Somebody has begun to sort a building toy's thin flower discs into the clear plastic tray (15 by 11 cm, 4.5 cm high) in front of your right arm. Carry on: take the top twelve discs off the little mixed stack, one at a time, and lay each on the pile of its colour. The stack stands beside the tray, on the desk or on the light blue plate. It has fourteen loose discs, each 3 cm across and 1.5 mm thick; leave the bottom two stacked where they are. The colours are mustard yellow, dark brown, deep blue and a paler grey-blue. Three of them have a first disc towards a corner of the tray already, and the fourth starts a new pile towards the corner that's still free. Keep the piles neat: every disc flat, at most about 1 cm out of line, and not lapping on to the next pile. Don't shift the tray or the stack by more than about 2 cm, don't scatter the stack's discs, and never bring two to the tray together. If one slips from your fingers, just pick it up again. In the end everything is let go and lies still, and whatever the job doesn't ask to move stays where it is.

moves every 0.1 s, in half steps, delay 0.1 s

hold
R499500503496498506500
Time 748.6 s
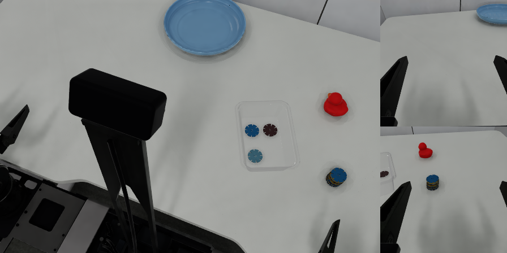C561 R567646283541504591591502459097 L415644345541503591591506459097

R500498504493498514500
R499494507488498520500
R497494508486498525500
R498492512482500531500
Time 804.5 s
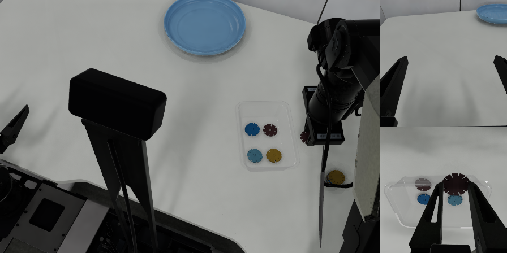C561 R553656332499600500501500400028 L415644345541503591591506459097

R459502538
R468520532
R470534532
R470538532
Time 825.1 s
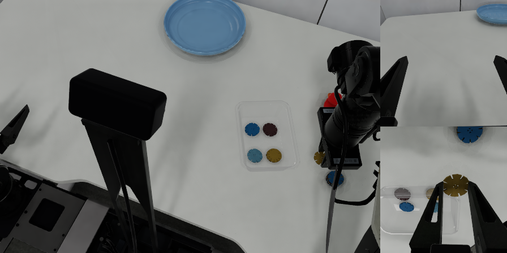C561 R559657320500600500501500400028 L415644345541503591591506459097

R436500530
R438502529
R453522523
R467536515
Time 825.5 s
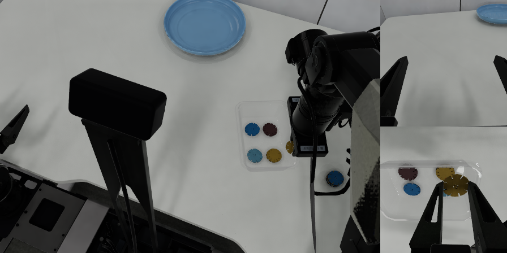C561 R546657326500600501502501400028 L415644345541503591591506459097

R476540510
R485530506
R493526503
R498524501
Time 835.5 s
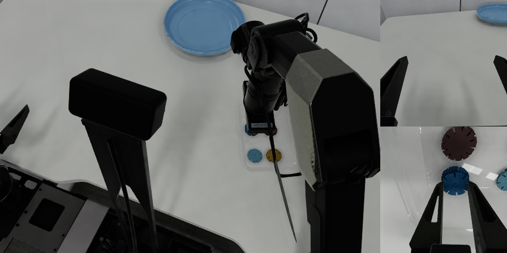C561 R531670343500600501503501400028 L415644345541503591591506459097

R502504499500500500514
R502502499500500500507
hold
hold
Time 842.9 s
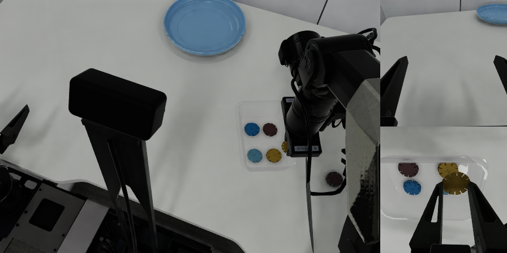C561 R545658326499600501503501400028 L415644345541503591591506459097

R481528506
R490524502
R496524501
R500524500
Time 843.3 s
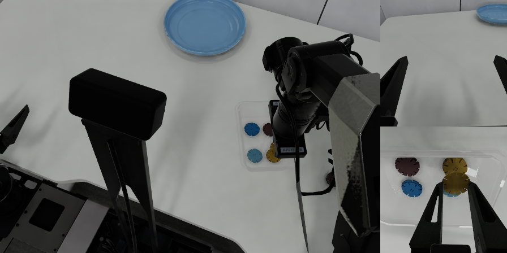C561 R541664328499600501504501400028 L415644345541503591591506459097

R500520500
R500514500
R502514499
R502516499
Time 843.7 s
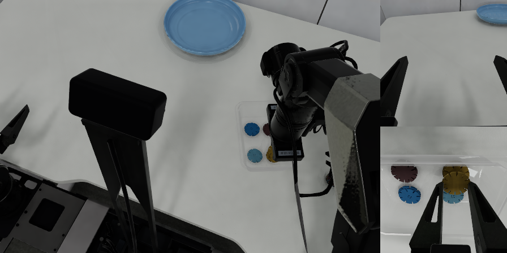C561 R540667328499600501504501400028 L415644345541503591591506459097

R502514499
R502510499
R502508499
R502506499499502498514
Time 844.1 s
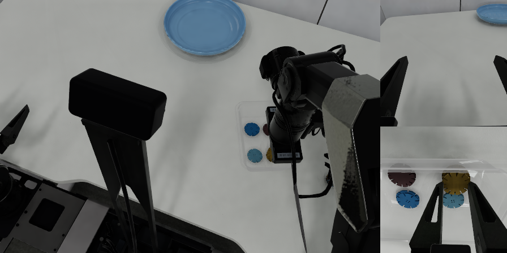C561 R540669328499600501504501400028 L415644345541503591591506459097

R502504499499502498514
R500502500499502498507
hold
hold
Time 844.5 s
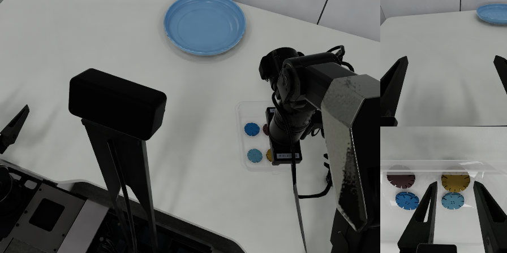C561 R540670328499600501503501400041 L415644345541503591591506459097

hold
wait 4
R502476499
R504450499
R529432491
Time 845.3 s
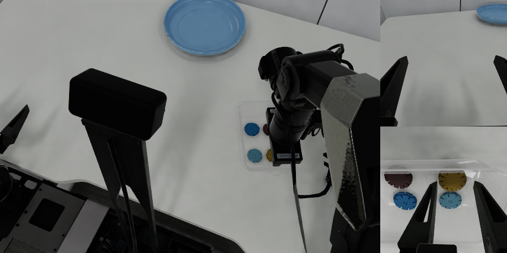C561 R541668327500600499502499400041 L415644345541503591591506459097

R553424481
R569452474
R571484472
R572502465
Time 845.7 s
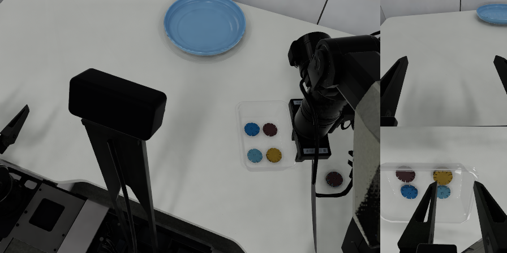C561 R550657324500600501504501400041 L415644345541503591591506459097

R551504476
R546518480
R548528479
R550530474
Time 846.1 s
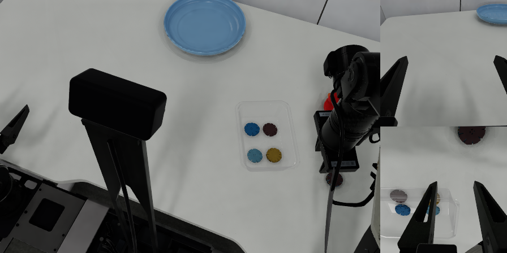C561 R560660319500600500504500400041 L415644345541503591591506459097

R537520479
R525522486
R516524491
R514522492
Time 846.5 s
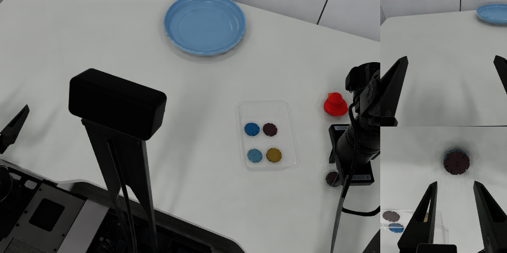C561 R566665316501600500503500400041 L415644345541503591591506459097

R510518494
R509516494
R505510496
R504508500
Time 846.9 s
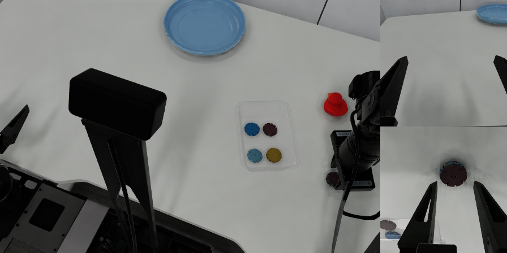C561 R568668315501600500503500400041 L415644345541503591591506459097

R503512503
R503512503
R503510501
R503508503
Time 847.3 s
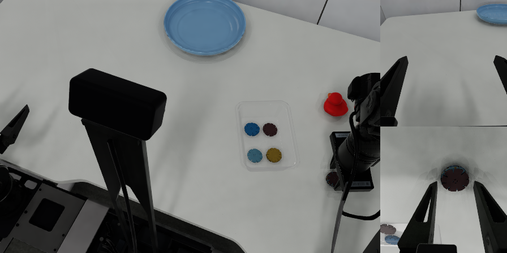C561 R568670315501600500502500400041 L415644345541503591591506459097

R503506501501500502494
R504504499501500502494
hold
hold
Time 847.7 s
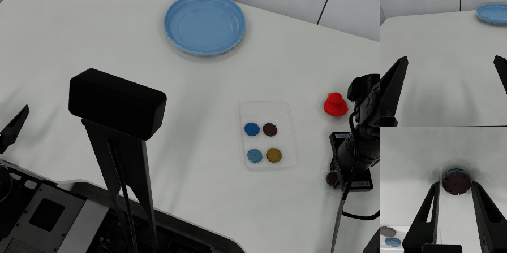C561 R569671316500600501503501400036 L415644345541503591591506459097

hold
hold
hold
hold
hold
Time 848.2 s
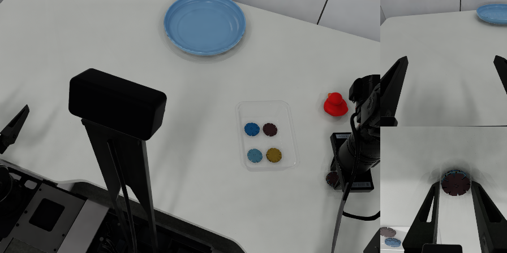C561 R569671316500600501502501400036 L415644345541503591591506459097

hold
R499492498500500500506
R498486494500500500506
R499492496
R499498503
R500504504
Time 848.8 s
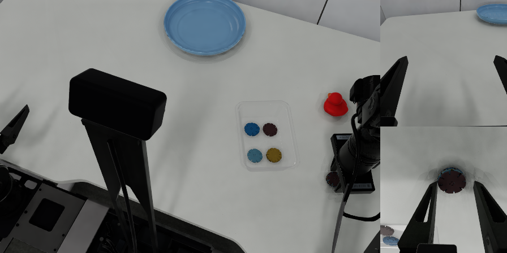C561 R569670315500600500502500400041 L415644345541503591591506459097

R500506504
R500504504500500500494
R498502501500500500494
hold
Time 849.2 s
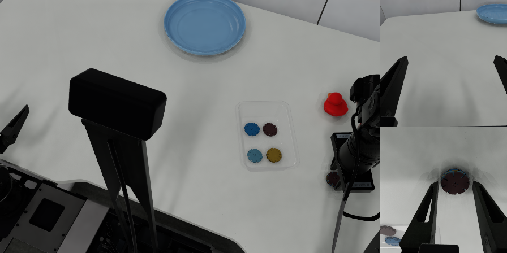C561 R569671315500600501502501400038 L415644345541503591591506459097

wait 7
R500502500
hold
hold
hold
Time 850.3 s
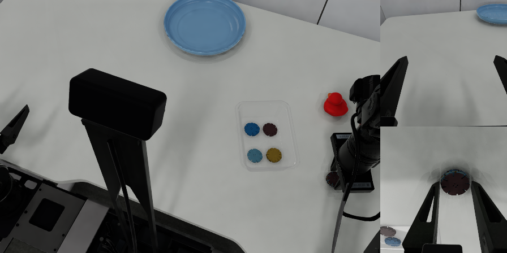C561 R569671315500600501502501400036 L415644345541503591591506459097

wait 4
R500500500500500500491
R500500500500500500491
hold
hold
hold
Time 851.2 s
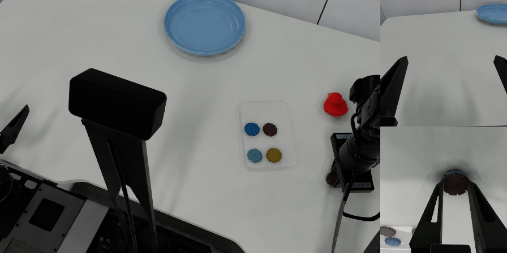C561 R569671315500600501502501400028 L415644345541503591591506459097

hold
R500492500
R500482500
R497450503
R495422509
R496442512
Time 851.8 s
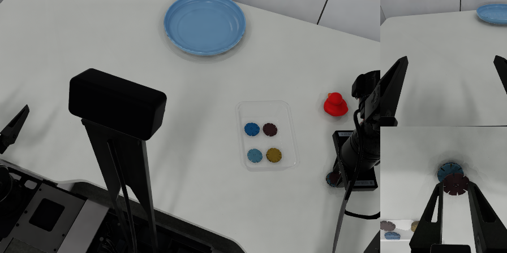C561 R568666315499600498502498400028 L415644345541503591591506459097

R497476510
R498496501
hold
hold
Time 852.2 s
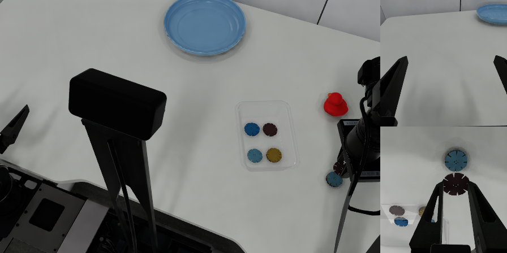C561 R568660316500600501502501400028 L415644345541503591591506459097

hold
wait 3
R483490516
R466480533
R455484548
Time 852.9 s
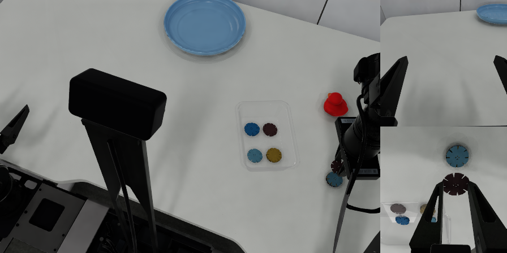C561 R566659318500600501501501400028 L415644345541503591591506459097

R450492552
R446496554
R461498537
R462498539
